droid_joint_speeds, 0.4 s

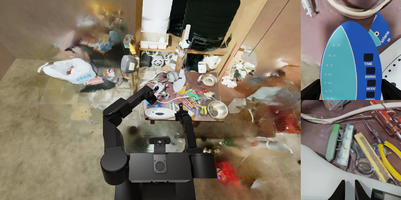R joints -8 9 5 -101 -12 5 61, 471 -186 56, 71 17 -68, 23 -97 0, 11. L joints 65 -13 -74 61 64 0 -79, 558 40 88, 8 -11 -99, -70 -71 2, 71. Camera -123 48 1233, 52 -1 -86, 0 -100 1

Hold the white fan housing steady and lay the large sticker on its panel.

[0.00, 0.00, 0.00, 0.00, 0.00, 0.00, 0.00, 0.89, 0.08, 0.01, -0.20, 0.10, 0.13, -0.50, 0.08, 0.33]
